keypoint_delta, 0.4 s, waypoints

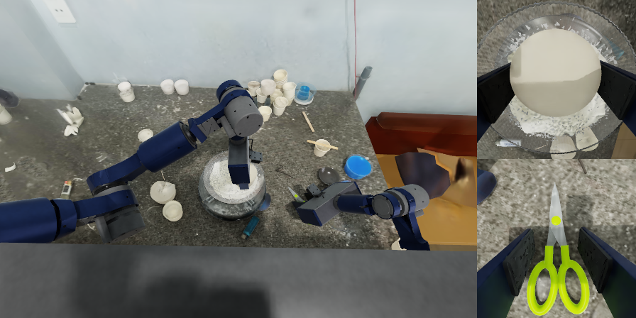R 221 693 288, -26 88 40, 84 0 54, 45. L 27 590 328, 12 99 0, -1 0 -100, 73. Base. Head 0 57. Camera 713, 1 84 54, 100 -2 0

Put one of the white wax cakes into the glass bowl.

R500503501503500502496500497 L499506501500500540499500459 B500500500 E500500
